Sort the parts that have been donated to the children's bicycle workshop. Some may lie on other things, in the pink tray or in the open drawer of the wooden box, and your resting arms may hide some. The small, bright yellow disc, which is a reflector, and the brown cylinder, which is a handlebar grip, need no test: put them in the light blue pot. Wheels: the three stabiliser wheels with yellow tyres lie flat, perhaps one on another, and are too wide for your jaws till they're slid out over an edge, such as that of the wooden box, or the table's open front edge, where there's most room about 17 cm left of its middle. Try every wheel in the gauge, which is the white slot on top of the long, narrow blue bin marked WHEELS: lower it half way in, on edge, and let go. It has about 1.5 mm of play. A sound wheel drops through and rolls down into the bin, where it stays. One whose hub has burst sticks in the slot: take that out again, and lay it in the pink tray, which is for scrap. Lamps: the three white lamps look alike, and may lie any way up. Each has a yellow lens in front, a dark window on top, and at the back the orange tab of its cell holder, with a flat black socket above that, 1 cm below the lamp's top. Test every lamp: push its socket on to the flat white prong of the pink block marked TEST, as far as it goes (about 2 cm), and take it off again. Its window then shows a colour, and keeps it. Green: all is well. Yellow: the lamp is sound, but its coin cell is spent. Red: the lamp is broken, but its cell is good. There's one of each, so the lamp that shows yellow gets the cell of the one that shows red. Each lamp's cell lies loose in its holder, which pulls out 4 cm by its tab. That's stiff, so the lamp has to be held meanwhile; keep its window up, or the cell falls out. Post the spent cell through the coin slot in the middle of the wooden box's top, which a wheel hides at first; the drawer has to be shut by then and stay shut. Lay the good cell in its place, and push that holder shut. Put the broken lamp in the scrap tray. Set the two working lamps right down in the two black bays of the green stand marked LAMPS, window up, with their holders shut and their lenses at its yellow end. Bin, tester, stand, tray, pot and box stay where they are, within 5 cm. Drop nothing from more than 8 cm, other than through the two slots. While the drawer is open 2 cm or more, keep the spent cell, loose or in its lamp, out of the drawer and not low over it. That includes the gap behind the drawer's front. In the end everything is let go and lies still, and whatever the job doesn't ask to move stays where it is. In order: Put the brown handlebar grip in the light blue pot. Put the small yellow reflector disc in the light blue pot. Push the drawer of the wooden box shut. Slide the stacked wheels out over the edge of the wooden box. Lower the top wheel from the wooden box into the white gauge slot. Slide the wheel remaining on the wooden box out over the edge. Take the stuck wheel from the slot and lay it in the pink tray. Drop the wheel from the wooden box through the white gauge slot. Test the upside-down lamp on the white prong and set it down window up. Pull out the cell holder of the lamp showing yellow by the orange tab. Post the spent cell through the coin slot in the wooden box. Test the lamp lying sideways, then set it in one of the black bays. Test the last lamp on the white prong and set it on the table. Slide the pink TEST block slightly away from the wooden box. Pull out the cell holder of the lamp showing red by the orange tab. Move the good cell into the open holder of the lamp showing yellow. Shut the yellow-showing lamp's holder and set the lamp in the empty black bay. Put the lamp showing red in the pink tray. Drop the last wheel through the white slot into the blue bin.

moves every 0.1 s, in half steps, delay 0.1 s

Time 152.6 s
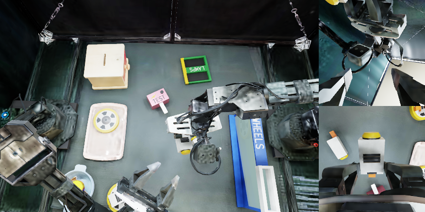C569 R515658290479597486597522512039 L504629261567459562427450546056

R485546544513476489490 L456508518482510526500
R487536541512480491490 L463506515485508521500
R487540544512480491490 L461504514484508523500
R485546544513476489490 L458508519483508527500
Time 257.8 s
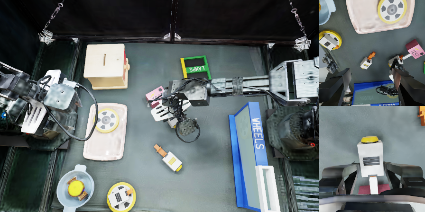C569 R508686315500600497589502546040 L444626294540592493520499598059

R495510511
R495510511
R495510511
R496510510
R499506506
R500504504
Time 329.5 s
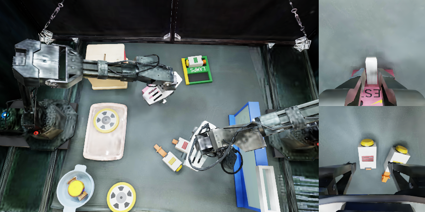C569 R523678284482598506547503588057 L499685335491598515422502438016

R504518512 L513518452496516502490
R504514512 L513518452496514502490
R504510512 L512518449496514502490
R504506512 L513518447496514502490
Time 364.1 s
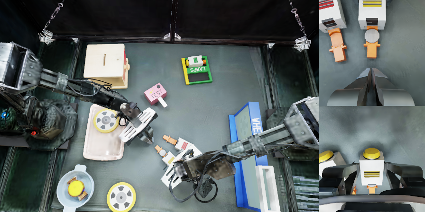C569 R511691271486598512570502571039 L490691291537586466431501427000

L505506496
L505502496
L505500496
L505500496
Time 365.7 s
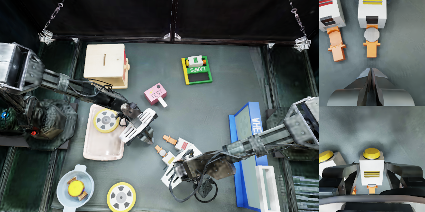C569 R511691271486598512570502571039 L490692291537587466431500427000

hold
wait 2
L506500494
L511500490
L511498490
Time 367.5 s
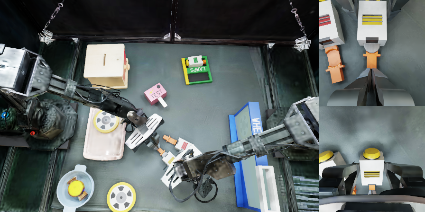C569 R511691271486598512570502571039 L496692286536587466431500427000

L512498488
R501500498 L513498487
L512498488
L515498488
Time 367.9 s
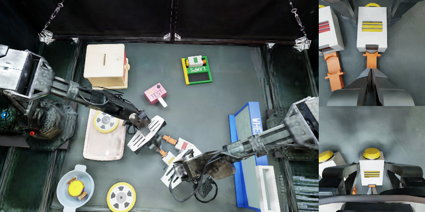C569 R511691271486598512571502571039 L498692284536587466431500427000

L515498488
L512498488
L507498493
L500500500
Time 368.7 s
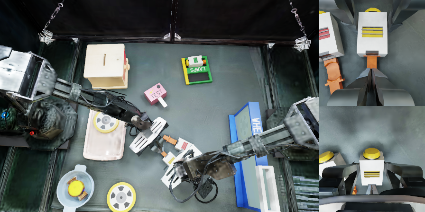C569 R511691271486598512571501571039 L500692283536587466431500427000

L477484511501496503507
L464466509504494505509
L462444500504492505500
R499478502 L460436497506492506513
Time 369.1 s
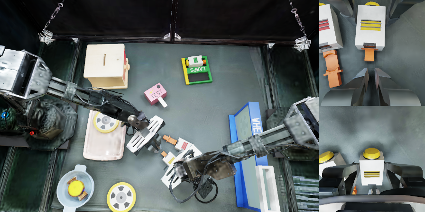C569 R511691271486598512571501571039 L496690284535588468434499424009

R500458500 L456434494507494507510
R500428504499502502490 L458436496509494505514
R495398509499508506490 L457436497509494505510
R495408527496522510490 L460442497506494506512
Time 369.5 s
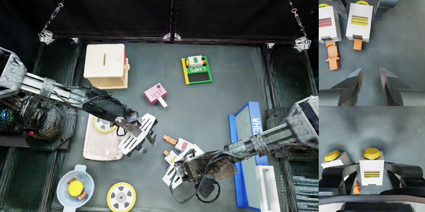C569 R513687272490599513571498570039 L490680283532591473439498420026

R500432547495536511490 L462446498506496506508
R503456560494542513490 L472460499504496505507
R511472563495544511490 L479468499503498502500
R512478564498544511490 L492476502
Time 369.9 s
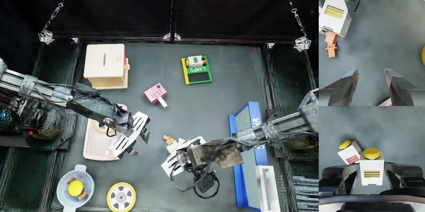C569 R514679280488598514584502554039 L484673282529593477442498418038

R514480562498544511490 L497482501
R514480562498542511490 L502486501
R514478562498542511490 L502488501
R515480563498544511490 L503488499
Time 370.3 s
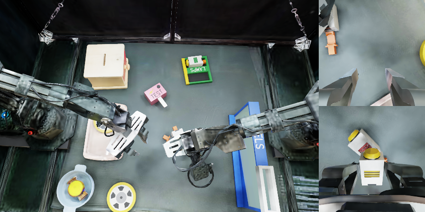C569 R517679291489598516595506529039 L483672282528593478442498418038

R515480563498544511490 L503488499
R515480563496544510490 L503488499
R514482562496542510490 L503488502
R514482562498542511490 L503488502
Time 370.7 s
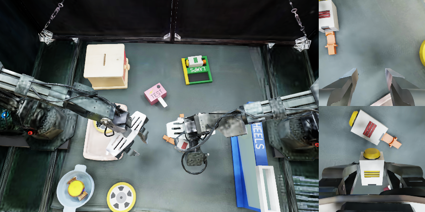C569 R520678302490598518600510502039 L483672282528593478442498418038

R514482562498544511490 L503490502
R515484563498544511490 L502492501
R515484563498544511490 L502492501
R515484563498544511490 L502494501
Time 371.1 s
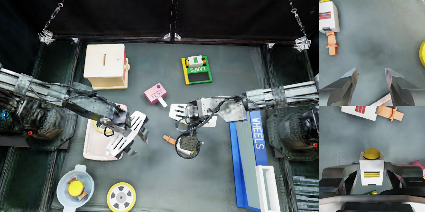C569 R523678312492598519596513475039 L483671282529593478442498418038

R514482562498544511490 L502494501
R514482562498544511490 L502494501
R515484563498544511490 L502496501
R515484563498544511490 L521498504502496501500
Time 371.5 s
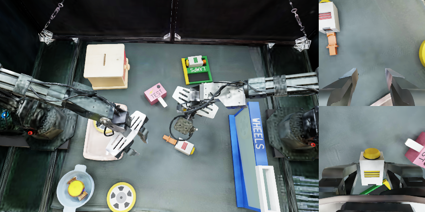C569 R526677324493598520585516450039 L483671282529593478442498418038

R515484563499544509490 L539500505503494502500
R514484562499544509490 L560508509506494506508
R514484562498542511490 L573514512506492509508
R505484541499528509490 L552512511503494507500
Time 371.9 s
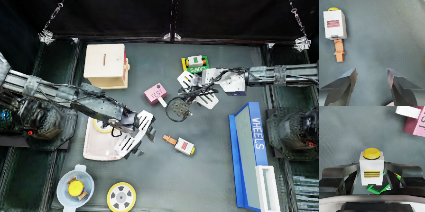C569 R530677334496598520568518429039 L490670282529594480445500417043

R503484542499528509490 L554512515503494507505
R503482549499534509490 L567514517505492508500
R499482539499528509490 L551512517505492508500
R502486546499530509490 L553512516505492508505
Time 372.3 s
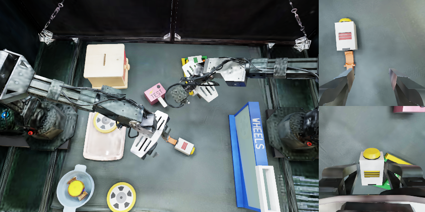C569 R532676342497598520554519418039 L501671283526595483448499415049

R502488550499536509490 L567510517505492508505
R499490539500528507490 L551510517503492507500
R502490546500530507490 L554510519503492507505
R502490550499534509490 L564510518505490508500
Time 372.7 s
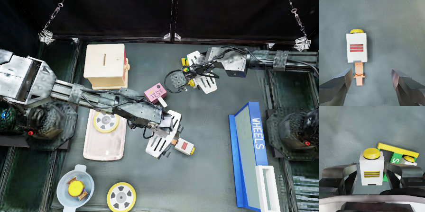C569 R534676349498598520537519409039 L510673285523596486451499413055

R500490542499526506490 L549508516504494505500
R503494549499530506490 L534518514502496504500
R502496546500532507490 L528526512503496502500
R501498540500526507490 L522524511
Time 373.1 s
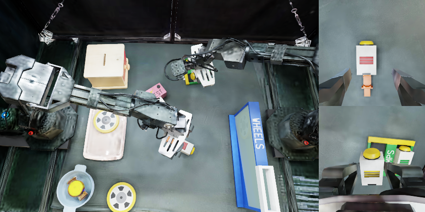C569 R536676356499598519520519404039 L518675286520597489453500412058

R498508529501516505490 L513520510
R491514518501510505490 L506514509
R490516513501506505490 L505512508
R493514512502506504490 L502510508
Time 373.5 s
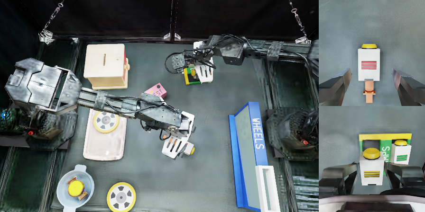C569 R537678360499598519511519402039 L520678286520598490454500411058

R495512511501506503490 L502510508
R499510509 L499508509
R499508506 L499508509
R499508506 L498506508
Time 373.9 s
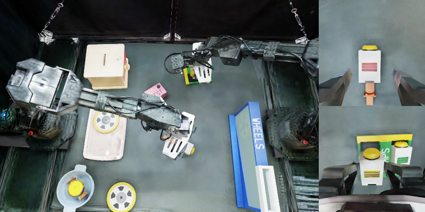C569 R536681361499598519509519402039 L520679286520597490454501411058

R500512504 L498506508
R499514502 L498506508
R502508501 L498506508
R501504503 L498506508
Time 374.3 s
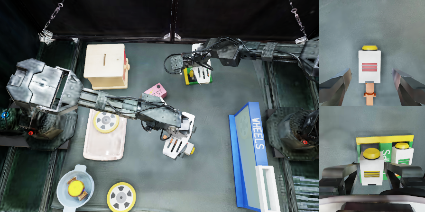C569 R536683361499598519509519402039 L520679286520597490454501411058

L498506508
R501498503 L498506508
R501498503 L497504505
L497504505
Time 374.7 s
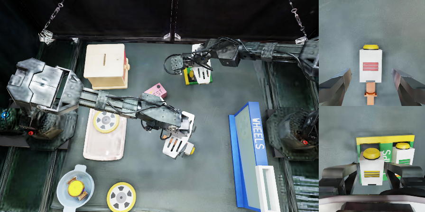C569 R536683361499598519508519402039 L520679287520597490454501411058

R501498503
R501498503
R501498503
hold
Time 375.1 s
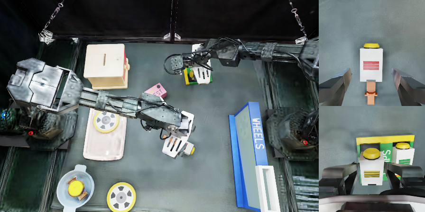C569 R536683361499598519508519402039 L520680287520598490455500411058

hold
R498506503 L501504498
R496514502 L503510499
R496514502 L501512498
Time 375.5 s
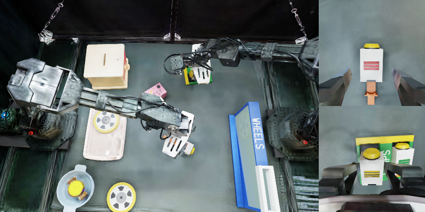C569 R536684361498598519508519402039 L520680287520597490455501411058

R497514501 L501516498
R500514500 L501520498
R502510497 L501522498
R506506494 L501522498500502500500
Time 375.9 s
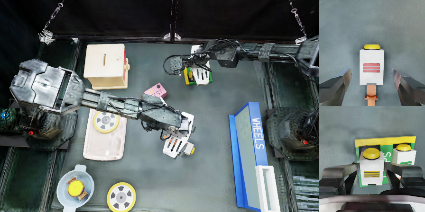C569 R536686361498598519507519402039 L521683287520597490455501411058

R506504494 L499524497
R506500494 L501522498
R506498494 L501522498
R505496491 L499522497
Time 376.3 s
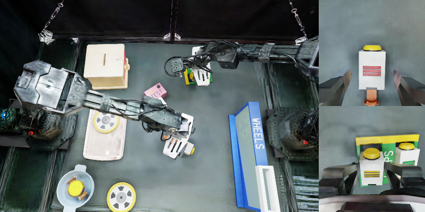C569 R537687361499598519508519402039 L521686287520597491455501411058

R501496494496500495490 L499522497
R499496495492500490490 L499522497
R495498497491500492490 L499516497
R493502500490500489490 L499510497
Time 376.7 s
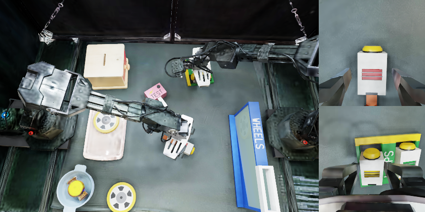C569 R538688360503599516508516402039 L521689287520597491455501411058

R490504501487500487490 L499504497
R489506503483498485490 L499502497
R490506501483498485490 L499502497
R490502501487500487490 L499502497
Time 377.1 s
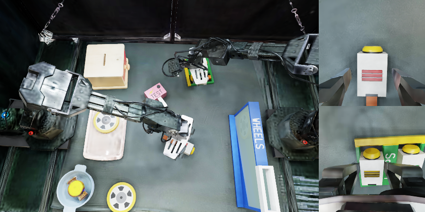C569 R538690360512599508509507401039 L521690287520597491455501411058

R490502501490500489490 L499502497
R490500501494498494490
R492498502
R493498500
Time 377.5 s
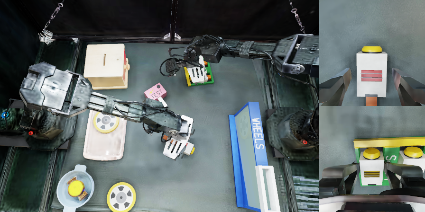C569 R538690360518598503509502400039 L521690287520597490454501411058

R492498502
R493498500
R493498500
R493498500
R493498500
R493498500
R493498500
R493498500
R493498500
R495498501
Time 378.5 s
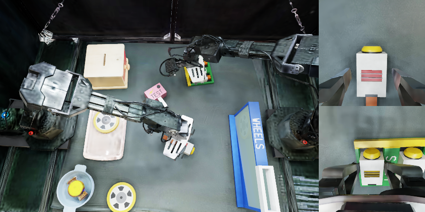C569 R537690360518598503509501400039 L521690287520597490454501411058

R497498501
hold
R497496501
R497496501
R497496501
R497496501
R497496501
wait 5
R497500501499500502515 L498500499499500502460
R500500500500500500515 L500500500500502500460
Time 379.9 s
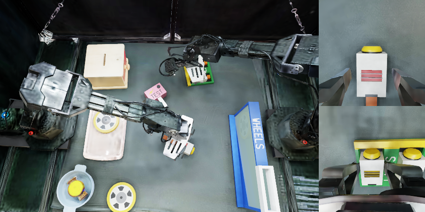C569 R537690360518598503510501400040 L521690287520597490454501411051

R500500500500502500512 L500500500500500500460
L502500501500500500461
L500500500500500500461
L501500498500500500461
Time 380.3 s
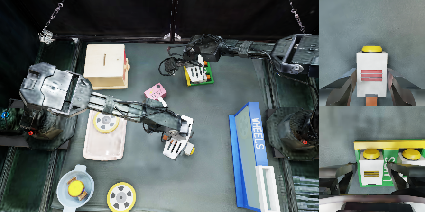C569 R536690360518598503510501400052 L521690287520598490454501411040

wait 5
R503480499 L500480500
R503458499 L500460500
R499424495502502501500 L482434498
R494398491506504506500 L468410499
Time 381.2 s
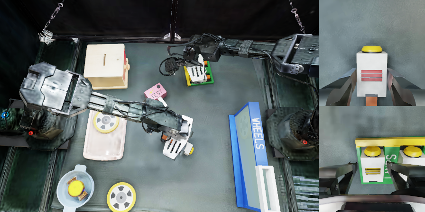C569 R537688360520598502509500400052 L520689287517598490454500411040

R487404476513510510500 L444420499499502495490
R484422462518516513500 L427450497
R483438452520516513500 L419472498
R486448447519516511500 L419478495
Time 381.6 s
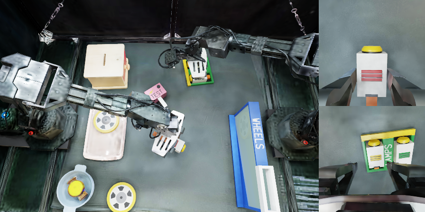C569 R535674356515599507499508400052 L510680288517598490454500411040

R490454447518516513500 L419482495
R491454450518516513500 L420482496499502495490
R493456451517516515500 L418486497
R493454451516516517500 L415486497499502497490
